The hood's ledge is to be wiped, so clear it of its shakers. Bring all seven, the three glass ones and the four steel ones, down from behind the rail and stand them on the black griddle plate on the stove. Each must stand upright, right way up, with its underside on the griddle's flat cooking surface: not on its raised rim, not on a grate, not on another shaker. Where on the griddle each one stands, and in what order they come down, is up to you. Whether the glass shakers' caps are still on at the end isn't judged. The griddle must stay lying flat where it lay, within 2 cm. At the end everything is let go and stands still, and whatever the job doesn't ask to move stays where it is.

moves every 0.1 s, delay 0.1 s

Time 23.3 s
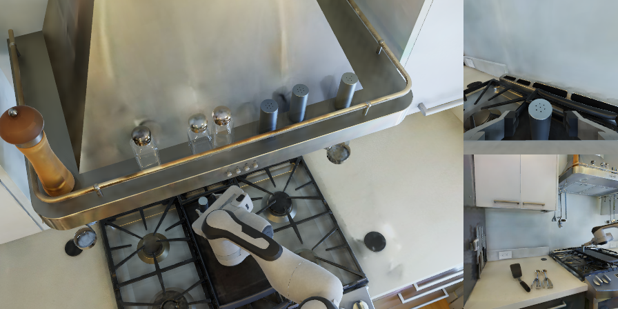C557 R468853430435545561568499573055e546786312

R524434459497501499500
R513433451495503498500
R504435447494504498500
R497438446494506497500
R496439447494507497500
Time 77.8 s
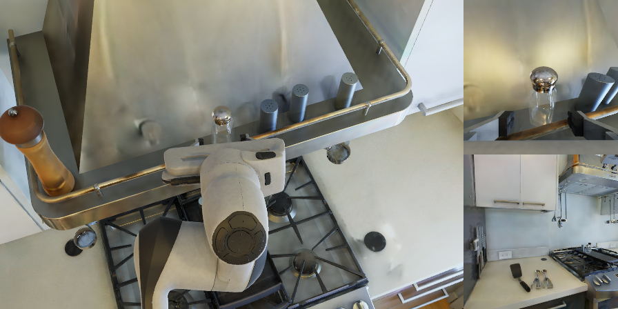C557 R486675374491551585599500510066e481722236

R501496520
R501496520
R501496519
R501495516
R501495513
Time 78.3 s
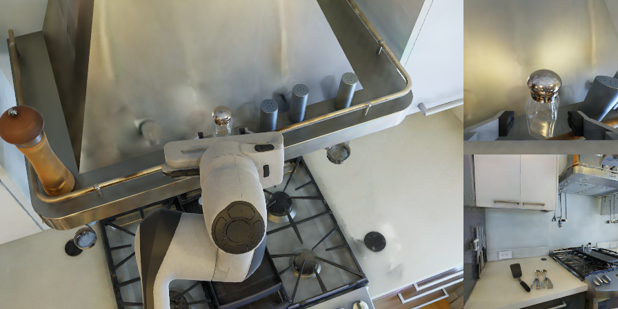C557 R486675378491551585599500510066e481721238

R502495510
R502495509
R502495509
R502495509
R502496508
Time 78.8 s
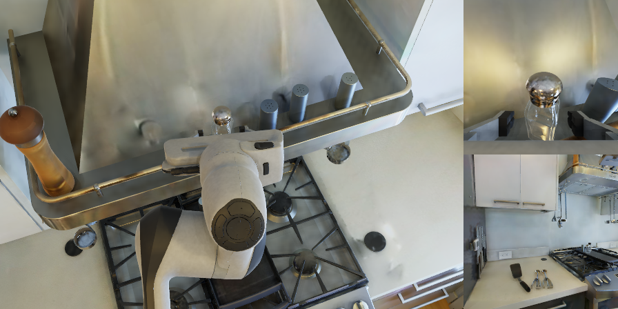C557 R486675379491551586599500510066e482721239

R501497507
R501498504
hold
hold
hold
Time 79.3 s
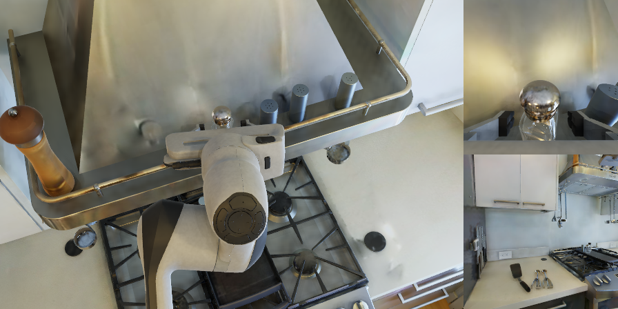C557 R487674381491550586599500510066e482720241

R499501498
R499501498
R500501498
R500501498
R500501498
R500501498
R500501498
R500501498
R500501498
R500501498
R500501498
R500501498
R500501498
R500501498499500500495
R500501498499500500495
R500501498499500500493
R500501498499500500493
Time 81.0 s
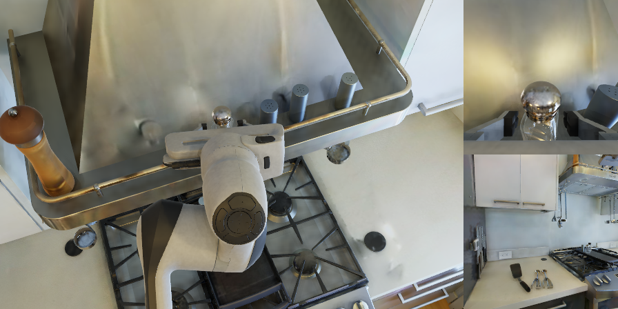C557 R486674381491550586600500510058e482720241

R500501498499500500493
R500501498500500500493
R500500499500500500493
R501500499500500500493
R501500500500500500493
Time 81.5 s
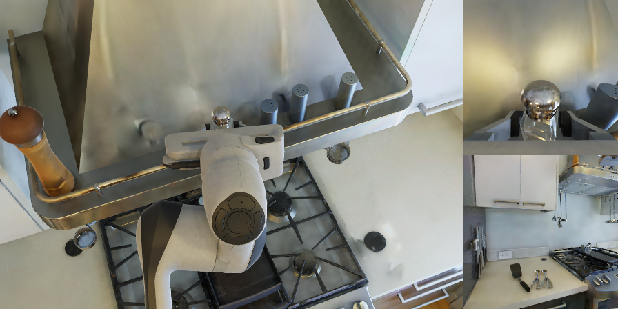C557 R486674381491550586599500510043e482720241

R501500500500500500495
R501500500500500500495
R500496502500500500506
R499491503
R497477506
R495462510
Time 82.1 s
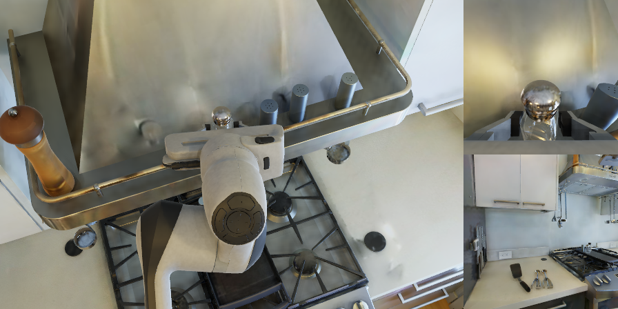C557 R486674380492551586600500510043e482720242

R498452507
R503447505
R511459493
R516471483
R519482474
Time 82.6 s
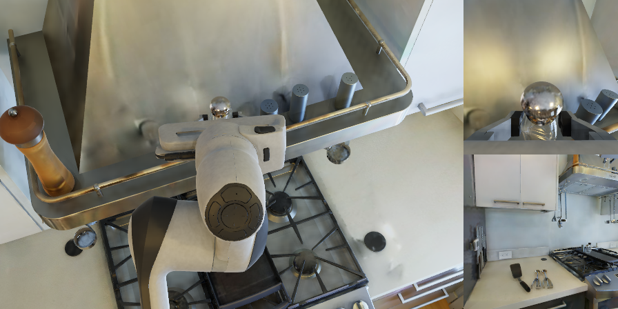C557 R487661376493551586600500508042e484720246

R518492468501497500500
R516498461501495500500
R513503457501493500500
R510517461502491500500
R508529467502490501500
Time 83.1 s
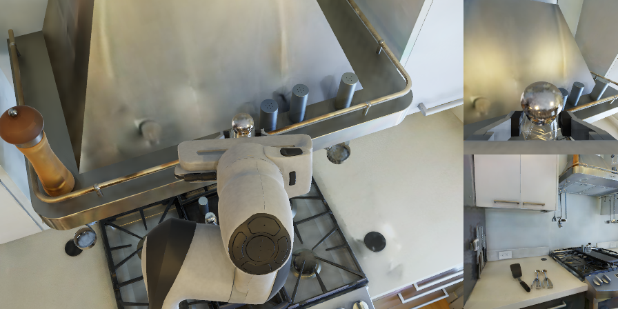C557 R496658363495551586600499506042e484721240

R503542480502488501500
R500549491502488501500
R498551498503487501500
R498552502504487501500
R498550502504487501500
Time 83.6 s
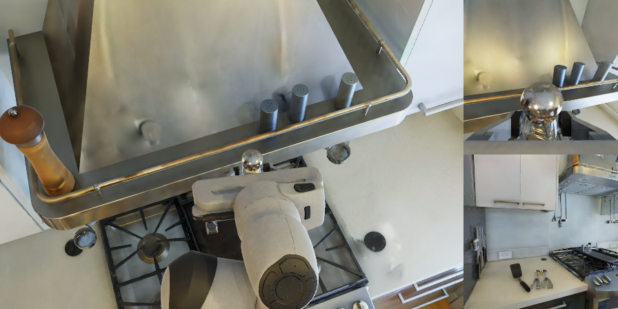C557 R499673356488554584599500514042e483724226

R498549501505488501500
R497547502505488501500
R496547503505488501500
R495546504505488502500
R495545506505489502500
